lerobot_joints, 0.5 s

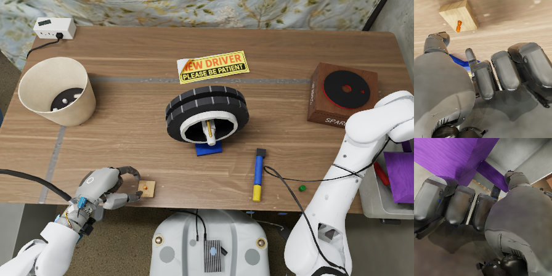R joints -36 10 24 -100 -137 -42 70, 473 -548 140, 0 -3 -100, 5 100 -3, 15, tips -32 -160 231, -31 -184 232, -9 -152 134, 12 -153 130, 32 -156 123. L joints 112 66 -7 -132 12 13 18, 352 207 64, 11 -46 -88, 97 25 0, 33, tips -55 147 228, -54 192 229, -23 155 128, -2 156 126, 18 165 120. Camera 163 4 823, 41 0 -91, 0 -100 0
{"right_j1.pos": -36.0, "right_j2.pos": 9.8, "right_j3.pos": 24.3, "right_j4.pos": -100.0, "right_j5.pos": -137.3, "right_j6.pos": -42.1, "right_j7.pos": 70.3, "right_grip.pos": 16, "right_thumb_x.pos": -32.4, "right_thumb_y.pos": -159.6, "right_thumb_z.pos": 231.3, "right_index_x.pos": -31.0, "right_index_y.pos": -184.0, "right_index_z.pos": 231.8, "right_middle_x.pos": -9.5, "right_middle_y.pos": -151.8, "right_middle_z.pos": 134.0, "right_ring_x.pos": 12.0, "right_ring_y.pos": -153.2, "right_ring_z.pos": 129.6, "right_little_x.pos": 32.1, "right_little_y.pos": -156.1, "right_little_z.pos": 123.2, "left_j1.pos": 111.9, "left_j2.pos": 65.9, "left_j3.pos": -7.1, "left_j4.pos": -132.2, "left_j5.pos": 12.2, "left_j6.pos": 13.5, "left_j7.pos": 17.8, "left_grip.pos": 35, "left_thumb_x.pos": -54.5, "left_thumb_y.pos": 147.2, "left_thumb_z.pos": 227.8, "left_index_x.pos": -54.4, "left_index_y.pos": 191.7, "left_index_z.pos": 229.1, "left_middle_x.pos": -23.1, "left_middle_y.pos": 155.5, "left_middle_z.pos": 127.6, "left_ring_x.pos": -2.2, "left_ring_y.pos": 156.3, "left_ring_z.pos": 126.0, "left_little_x.pos": 18.4, "left_little_y.pos": 164.5, "left_little_z.pos": 119.5}

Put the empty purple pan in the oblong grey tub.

{"right_j1.pos": -35.0, "right_j2.pos": 10.9, "right_j3.pos": 25.9, "right_j4.pos": -98.9, "right_j5.pos": -137.7, "right_j6.pos": -41.3, "right_j7.pos": 69.3, "right_grip.pos": 0, "right_thumb_x.pos": -32.4, "right_thumb_y.pos": -159.6, "right_thumb_z.pos": 231.3, "right_index_x.pos": -30.9, "right_index_y.pos": -183.7, "right_index_z.pos": 231.7, "right_middle_x.pos": -9.5, "right_middle_y.pos": -151.8, "right_middle_z.pos": 134.0, "right_ring_x.pos": 12.0, "right_ring_y.pos": -153.2, "right_ring_z.pos": 129.6, "right_little_x.pos": 32.1, "right_little_y.pos": -156.1, "right_little_z.pos": 123.2, "left_j1.pos": 111.9, "left_j2.pos": 65.8, "left_j3.pos": -7.1, "left_j4.pos": -132.2, "left_j5.pos": 12.2, "left_j6.pos": 13.5, "left_j7.pos": 17.8, "left_grip.pos": 37, "left_thumb_x.pos": -54.5, "left_thumb_y.pos": 147.3, "left_thumb_z.pos": 227.8, "left_index_x.pos": -54.3, "left_index_y.pos": 191.4, "left_index_z.pos": 229.1, "left_middle_x.pos": -23.1, "left_middle_y.pos": 155.5, "left_middle_z.pos": 127.6, "left_ring_x.pos": -2.2, "left_ring_y.pos": 156.3, "left_ring_z.pos": 126.0, "left_little_x.pos": 18.4, "left_little_y.pos": 164.5, "left_little_z.pos": 119.5}
